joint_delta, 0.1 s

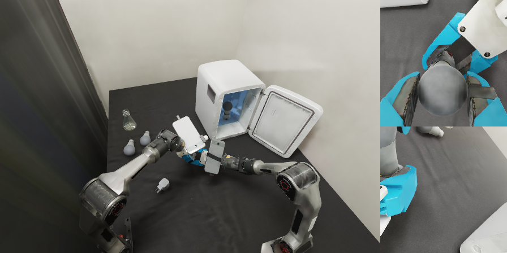R joints 8 110 -52 -52 -40 136, 421 53 64, 50 78 -38, 82 -29 49, 35. L joints 38 96 -80 0 46 168, 383 58 131, 45 -31 -84, -86 -42 -30, 57. Camera -130 76 869, 68 -3 -73, -2 -100 3

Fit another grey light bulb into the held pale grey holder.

R495504499494481496465 L502492498501509508529
